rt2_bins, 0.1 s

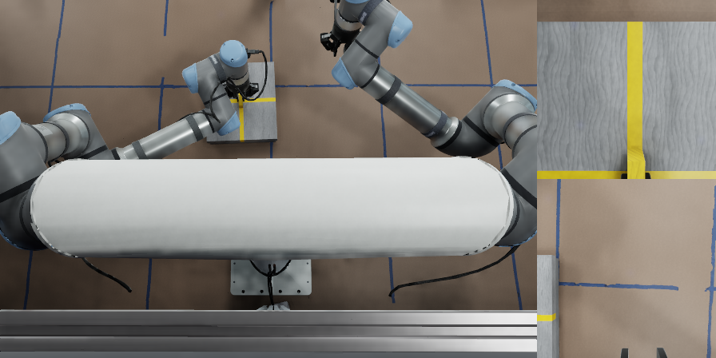R 568 -214 302, -1 0 -100, 3 -100 0, 27. L 522 101 75, 0 0 -100, 3 -100 0, 15. Camera -155 -6 1602, 25 1 -97, -1 -100 -1

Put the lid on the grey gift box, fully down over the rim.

0 128 128 128 128 128 128 178 128 128 128 128 128 128 255
